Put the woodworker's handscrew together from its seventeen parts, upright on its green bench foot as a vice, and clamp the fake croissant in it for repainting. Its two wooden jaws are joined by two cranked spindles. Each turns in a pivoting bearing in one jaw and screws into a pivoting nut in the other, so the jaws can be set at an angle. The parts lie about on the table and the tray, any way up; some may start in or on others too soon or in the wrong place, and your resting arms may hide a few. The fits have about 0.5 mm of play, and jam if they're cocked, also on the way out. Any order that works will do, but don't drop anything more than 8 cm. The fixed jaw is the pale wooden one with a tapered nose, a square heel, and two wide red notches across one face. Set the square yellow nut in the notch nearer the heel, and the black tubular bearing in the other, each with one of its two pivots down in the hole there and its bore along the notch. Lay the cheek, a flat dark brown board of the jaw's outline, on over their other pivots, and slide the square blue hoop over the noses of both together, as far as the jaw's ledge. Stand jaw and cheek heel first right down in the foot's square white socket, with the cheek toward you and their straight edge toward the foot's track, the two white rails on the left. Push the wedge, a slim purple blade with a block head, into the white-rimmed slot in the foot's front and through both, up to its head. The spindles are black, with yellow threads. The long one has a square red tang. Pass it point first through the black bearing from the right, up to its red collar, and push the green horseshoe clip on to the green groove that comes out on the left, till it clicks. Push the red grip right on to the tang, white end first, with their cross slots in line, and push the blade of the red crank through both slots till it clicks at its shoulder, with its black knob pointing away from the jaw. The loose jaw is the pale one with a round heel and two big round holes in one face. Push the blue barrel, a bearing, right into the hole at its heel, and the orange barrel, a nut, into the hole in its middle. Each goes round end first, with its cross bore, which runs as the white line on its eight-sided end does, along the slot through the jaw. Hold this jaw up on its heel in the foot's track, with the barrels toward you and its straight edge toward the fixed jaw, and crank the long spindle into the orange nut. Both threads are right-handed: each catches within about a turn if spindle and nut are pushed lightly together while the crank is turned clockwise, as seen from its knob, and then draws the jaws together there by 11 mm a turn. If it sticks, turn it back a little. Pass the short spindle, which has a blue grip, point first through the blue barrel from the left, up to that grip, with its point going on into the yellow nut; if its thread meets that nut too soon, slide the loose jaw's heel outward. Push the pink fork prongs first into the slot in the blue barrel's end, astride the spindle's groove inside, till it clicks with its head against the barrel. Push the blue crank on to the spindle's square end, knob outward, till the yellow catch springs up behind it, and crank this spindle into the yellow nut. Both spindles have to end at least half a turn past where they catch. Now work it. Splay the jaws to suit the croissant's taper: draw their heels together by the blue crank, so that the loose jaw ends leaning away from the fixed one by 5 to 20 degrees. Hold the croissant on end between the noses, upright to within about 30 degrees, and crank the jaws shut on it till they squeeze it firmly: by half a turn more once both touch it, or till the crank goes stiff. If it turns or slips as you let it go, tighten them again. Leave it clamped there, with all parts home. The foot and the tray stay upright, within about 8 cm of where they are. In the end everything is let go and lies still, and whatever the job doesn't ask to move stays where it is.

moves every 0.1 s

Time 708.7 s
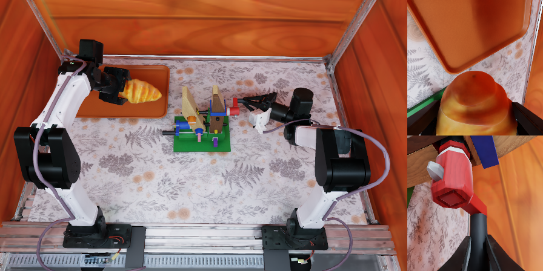C561 R535699392414517549502406535014 L440693398534583544524447581060

L520450498531522507500
L521450497531523506500
L523449496531523506500
L524448496532524505500
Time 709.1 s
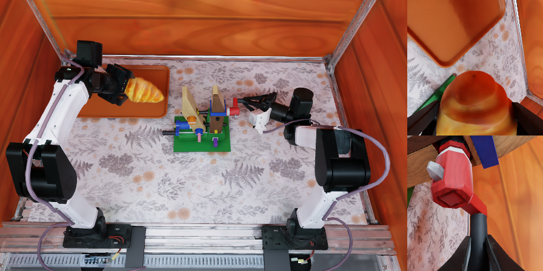C561 R535699392414517549502406535014 L444685394538577552541436565060

L524447495532524505500
L524447494532524505500
L525446493532524505500
L525446492532524505500
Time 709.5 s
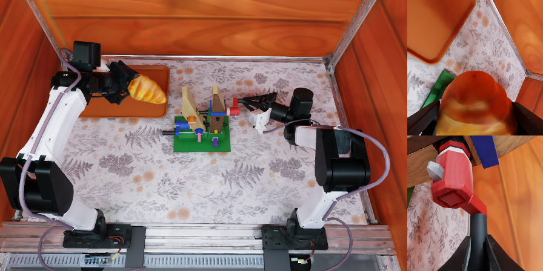C561 R535699392414517549502406535014 L449675391545569557556429542060

L525446491532524505500
L525446490533525505500
L525446489533525505500
L526445488533525505500
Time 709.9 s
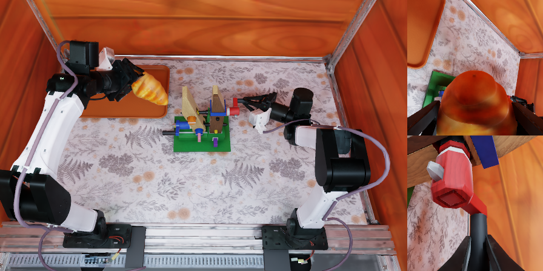C561 R535699392414517549502406535014 L454667387553561559566427517060

L526444488533525505500
L526441487534525504500
L525436487536525504500
L525431485537525503500
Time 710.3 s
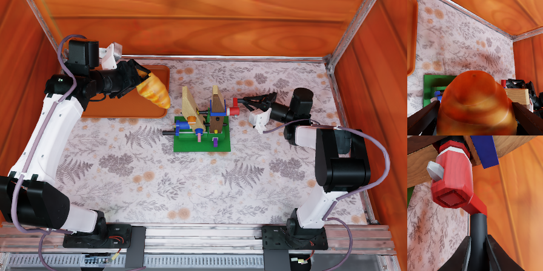C561 R535699392414517549502406535014 L459662384560556557570429496060

L525429484537525503500
L525431481537525503500
L524434480535525504500
L524438477534525504500
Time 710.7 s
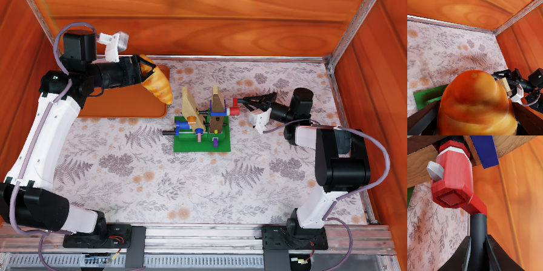C561 R535699392414517549502406535014 L465648381570545555569438462060

L524439476533525504500
L524445475531525504500
L523450476530525505500
L523454477528524505500
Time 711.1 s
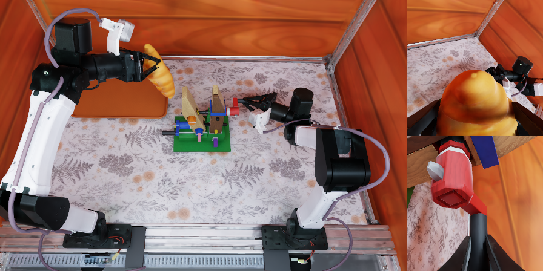C561 R535699392414517549502406535014 L470634376579537550562454436060

L523459478527524505500
L522460477526524505500
L522460476527524505500
L524468480527525505500
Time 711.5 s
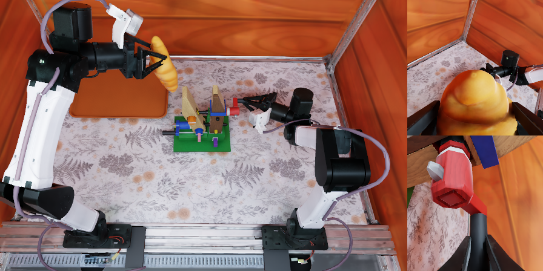C561 R535699392414517549502406535014 L476625372585533541550472418060

L527478482526525505500
L531497492523523505500
L534510499521522505500
L531513502519519504500
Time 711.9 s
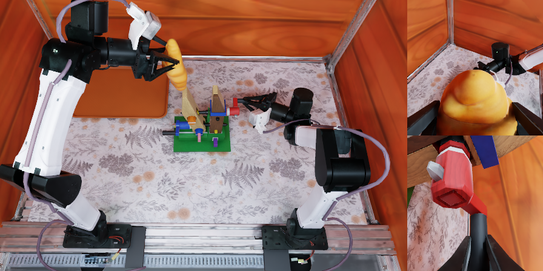C561 R535699392414517549502406535014 L484626371589534530536487407060

L531515506520517503500
L531514507520517502500
L533515509521517501500
L526509509519514499500
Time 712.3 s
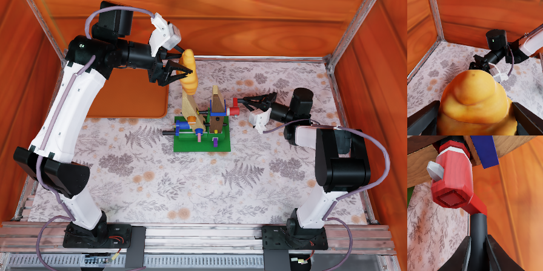C561 R535699392414517549502406535014 L492635374590539520523497403060

L525509511519513498500
L523507509519512498500
L525509509519513498500
L523508508516511498500
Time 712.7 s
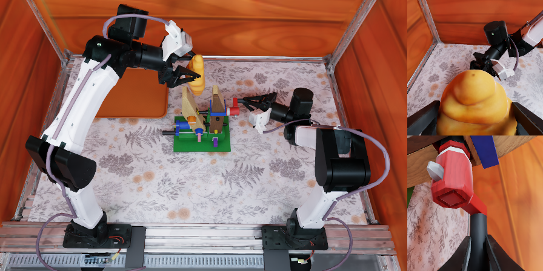C561 R535699392414517549502406535014 L498642377590540515514506401060

L517508507514509497500
L513504504513507496500
L511502503512506495500
L511499502512506495500
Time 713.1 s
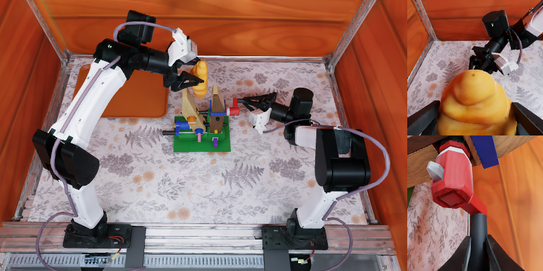C561 R535699392414517549502406535014 L500650379590542512509509401060

L511494501512506495500
L510491500512506494500
L509493500511505494500
L508497500509505495500
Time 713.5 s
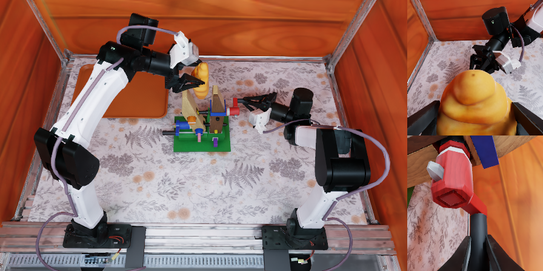C561 R535699392414517549502406535014 L501652379590542512508511401059

L507494499509504495500
L507488498510504494500
L507487498510504494500
L507484497510504494500
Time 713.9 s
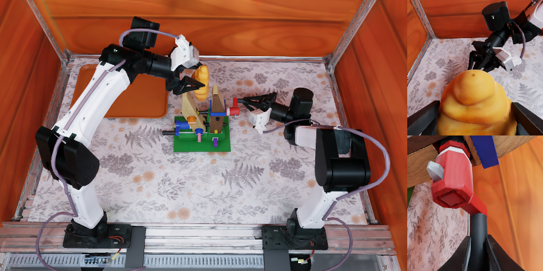C561 R535699392414517549502406535014 L501655380590543511507510401059

L507482497510504494500
L506482497510504494500
L505483496509504494500
L503483496508503495500
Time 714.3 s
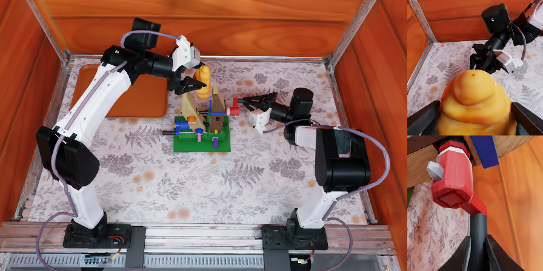C561 R535699392414517549502406535014 L503654380591540511506514401059

L502483496507502496500
L501486497505502497500
L501492499503501498500
L500499501
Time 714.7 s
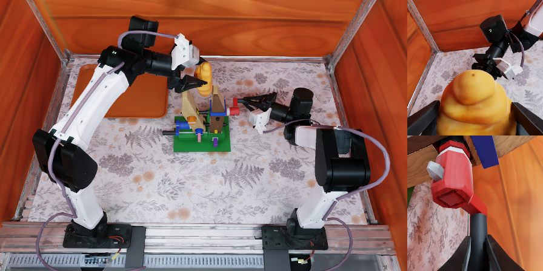C561 R535699392414517549502406535014 L503650379593536511504520402059

L500502502
L499503501
L499503501
L499503501
L499503501
L499503501
L499503501
L499503501
L499503501
L499502501
L500502501
hold
L500502501
hold
L500507501
L500512501499499502500
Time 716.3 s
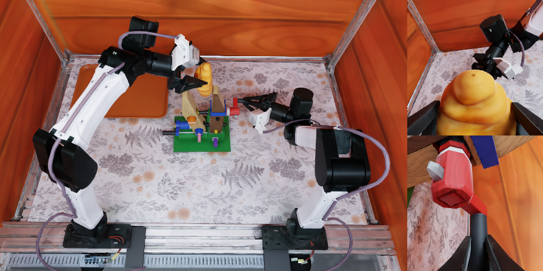C561 R535699392414517549502406535014 L503651379592537511504519402059

L501518502
L501518503503499502500
L502518503504499501500
L502514503506499501500
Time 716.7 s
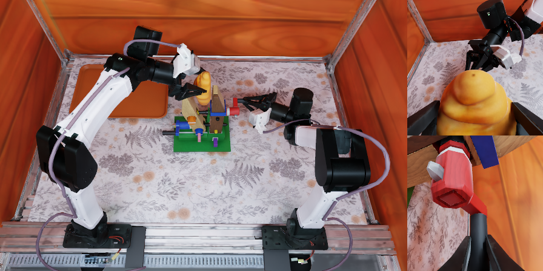C561 R535699392414517549502406535014 L503661379591540509504514401059

L502508502507499500500
L502503502508499499500
L502497501508500498500
L503497501507500498500
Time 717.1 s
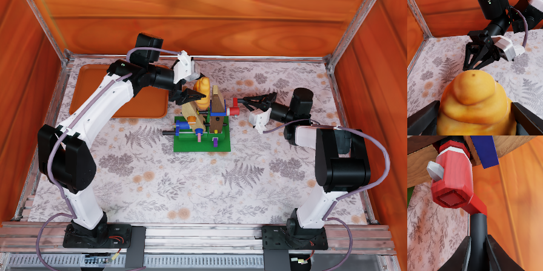C561 R535699392414517549502406535014 L503666379591541510505514401059

L503497501507500498500
L502498500506500499500
L502497500506500499500
L502496500506500499500
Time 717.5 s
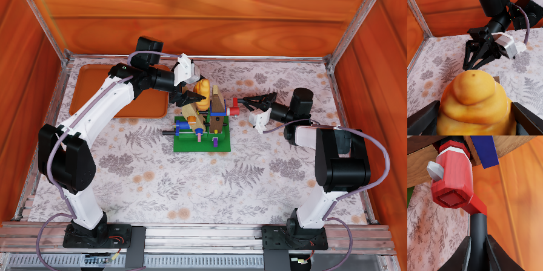C561 R535699392414517549502406535014 L503669379591540511505515401059

L502498500506500499500
L502498500506500499500
L502495501506500499500
L502492501506500499500
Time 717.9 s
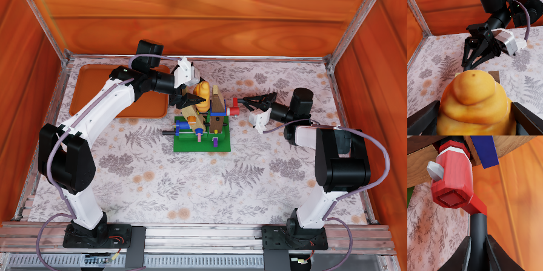C561 R535699392414517549502406535014 L503671379591540511505515401059

L502490501506500499500
L502490500506500499500
L502491500506500499500
L502492500505500499500
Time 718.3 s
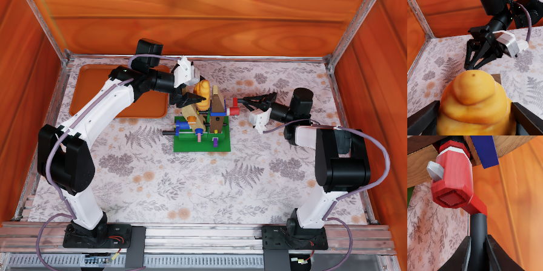C561 R535699392414517549502406535014 L503669379591539512505518402059

L502495499503500499500
hold
hold
hold
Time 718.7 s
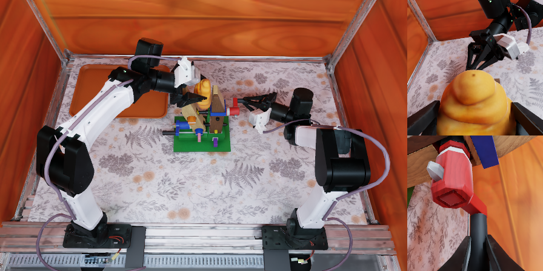C561 R535699392414517549502406535014 L503668379591538513505521402059

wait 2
R501511499496500498490
R503522497493501496490
R502532492493500496490 L501500500
R501538488494499497490
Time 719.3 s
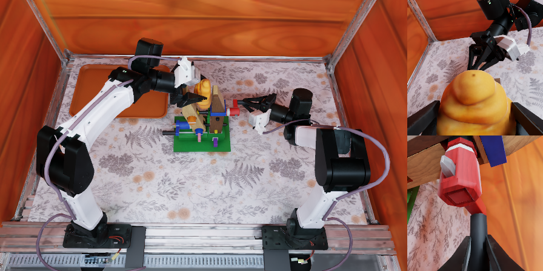C561 R536702392415520548500407538014 L504668379591538513505521402059

R501536479497498498490
R500528472500497499490
R500511468505497500490 L501500501
R500502467506497500490
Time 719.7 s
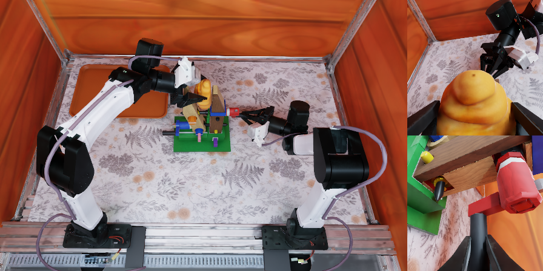C561 R535710384414521547499409541014 L504668379591538513505521402059

R500492466505498500490
R500484466505498500490 L501500501
R500470474507498499490 L502500501
R500459483509498499490 L502500501
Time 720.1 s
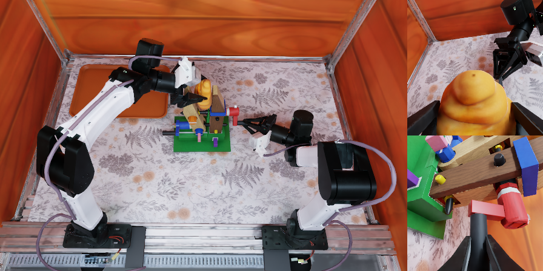C561 R536706375414521547499408538014 L504668379591539513505521402059

R500466491507498499490
R500461498508499500490
R500455503509500500490 L500500502
R501455513508501499490
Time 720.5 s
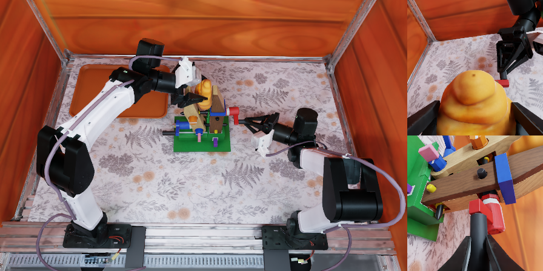C561 R536700373414520547499407537014 L504668379591539513505520402059

R501458522506502499490
R501468529504503499490
R502482527500503499490
R502493523498502499490
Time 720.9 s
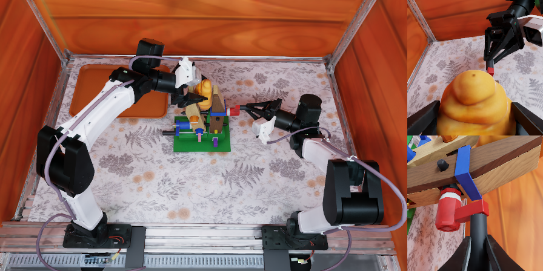C561 R536690380415518550498405532014 L504668379591538513505520402059

R502495517
R502497516
R502498515500502499490
R502499516
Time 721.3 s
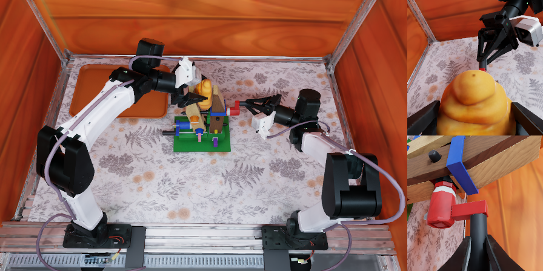C561 R536690384415519549498406534014 L504668379591538513505521402059

R501499515500501500490
R501499512
R500499506499500500490
R500499501
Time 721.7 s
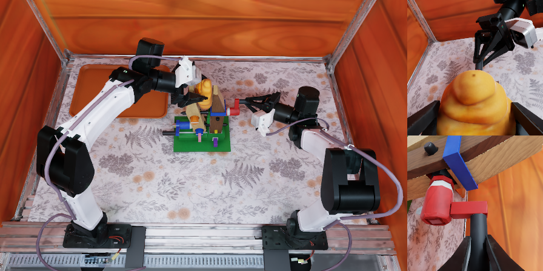C561 R536690386415520549498406535014 L504668379591538513505521402059

R499499499499499500490
hold
hold
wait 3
R499498500
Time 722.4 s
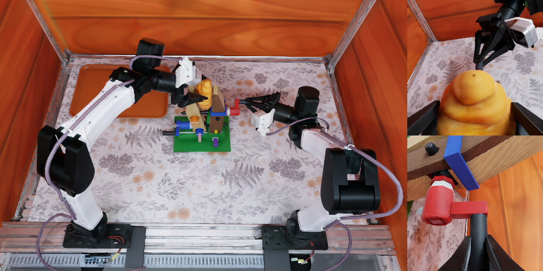C561 R536690386415520549498407536014 L504668379591538513505520402059

R499498500
R499498500
hold
hold
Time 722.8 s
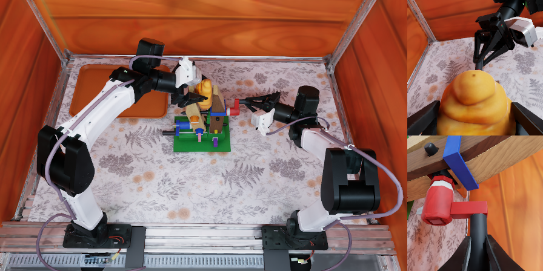C561 R536690386415520549498407536014 L504668379591538513505520402059

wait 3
R501499502501501501490
R502499505
R504499507503502501490
R504499508503502501490
R504501510502502501490
R504503511501502501490
R504504512501503501490
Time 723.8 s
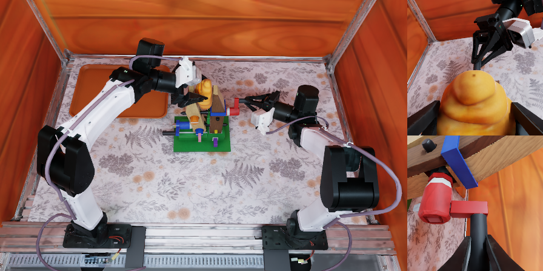C561 R535691387415520548498406535014 L504668379591538513505520402059

R505505513501503501490
R505506513500503501490
R505505512500503501490
R505506510499503501490
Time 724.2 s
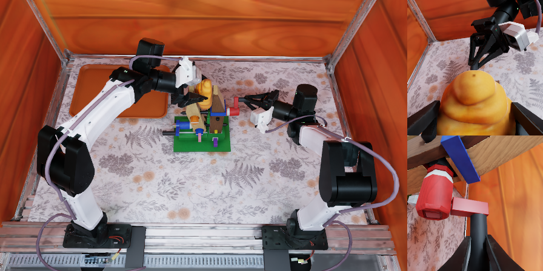C561 R535692389415520548498406535014 L504668379591538513505520402059

R505508509499503501490
R505510509498503501490
R505511509498503501490
R505512509498503502490
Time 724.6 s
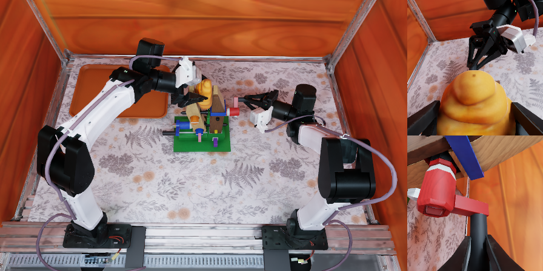C561 R535694390415520548498406535014 L504668379591538513505520402059

R504513509497503502490
R504512508497503501490
R504511506497502501490
R504511504498502501490
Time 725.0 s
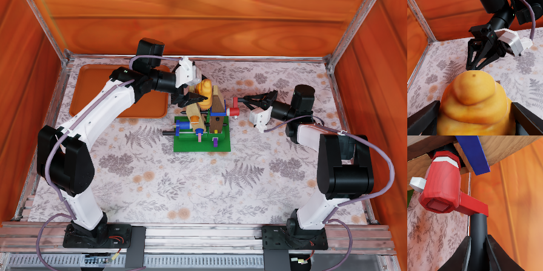C561 R535696391415520548499407536014 L504668379591538513505520402059

R504514503497502501490
R504515503497502501490
R504517501496502501490
R504518501496502501490
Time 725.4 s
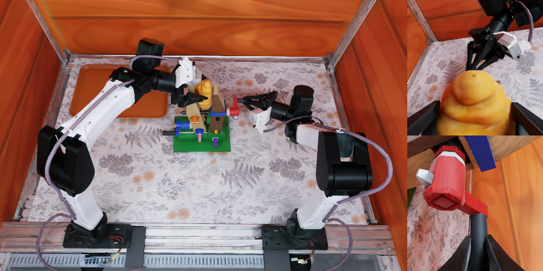C561 R535697392415520548499407536014 L504668379591538513505520402059

R504519500496502501490
R504520499495502501490
R504518498496502501490
R504519497496502501490
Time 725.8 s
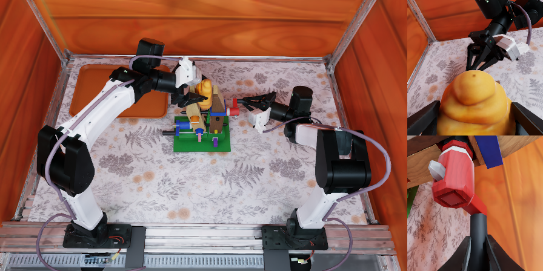C561 R535699392415520548499407537014 L504668379591538513505520402059

R504521496496501501490
R504523495495501501490
R503524494495501501490
R503524493495501501490
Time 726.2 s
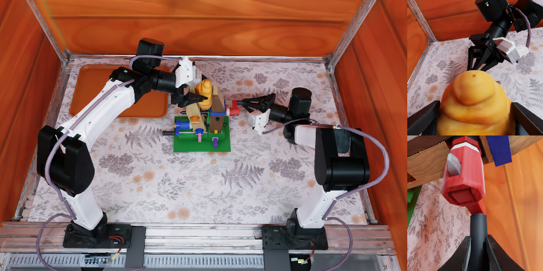C561 R535702392414520548499407537014 L504668379591538513505520402059

R503523493495501501490
R503522492495501501490
R503521491496501502490
R503521490496500502490
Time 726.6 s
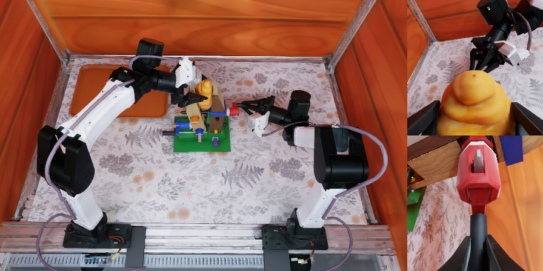C561 R535704391414520548499407537014 L504668379591538513505520402059

R503522489496500502490
R502520489496500502490
R502519487496500502490
R502517485496500502490
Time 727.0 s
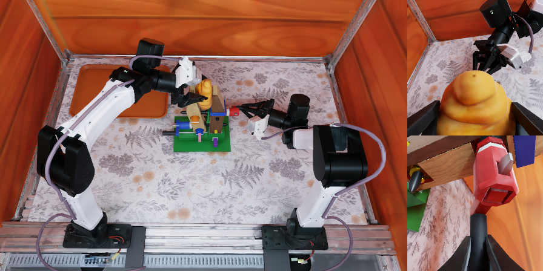C561 R535706390414519547499407536014 L504668379591538513505520402059

R502516484496500502490
R502515483497499502490
R502511485497499502490
R501509485498499502490
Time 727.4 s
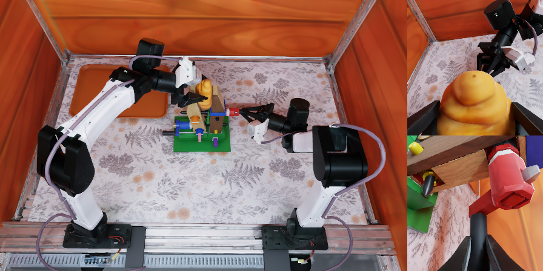C561 R535708387414520547499407536014 L504668379591538513505521402059

R501508484498499502490
R501507482498499502490
R501505482498499502490
R501504481499498502490
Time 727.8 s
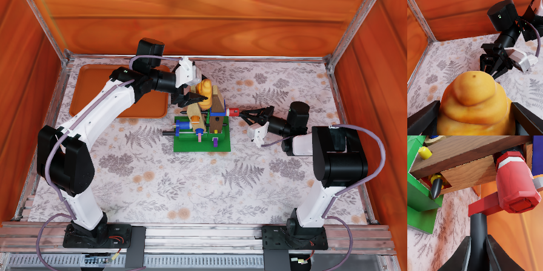C561 R535710385414519548499407536014 L504668379591538513505521402059

R501502480498498502490
R501501479498498502490
R501500479498498502490
R501499479498498502490
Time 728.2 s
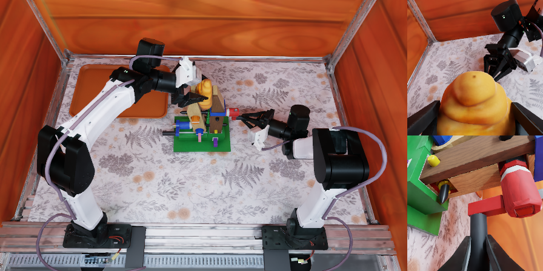C561 R535710383414519547499407536014 L504668379591538513505521402059

R500499479498498502490
R500498481499498502490
R500497482499498502490
R500495482500498502490
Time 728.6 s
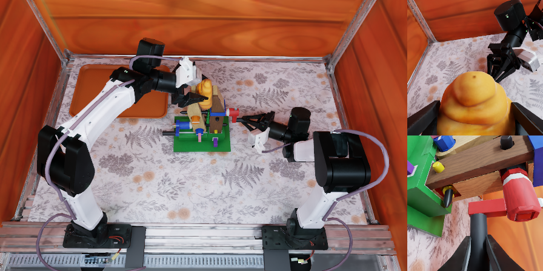C561 R535710380414520547499407537014 L504668379592538513505521402059

R500493481
R500492481500498502490
R500491481500498502490
R500492483500498502490
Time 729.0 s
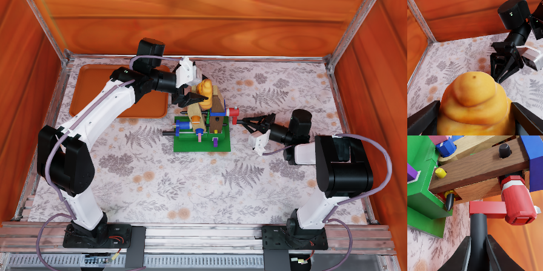C561 R536709378414520548499407537014 L505668379592538513505521402059

R500490484501498502490
R500489486501498502490
R500487486502498502490
R500485486502498502490
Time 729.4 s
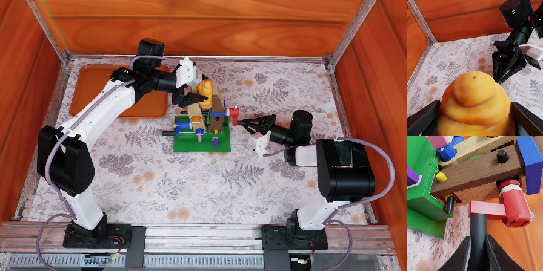C561 R536708376414520548499407537014 L505668379592538513505521402059

R500483486503498502490
R500482487504498502490
R500480489505498502490
R500479491506498502490
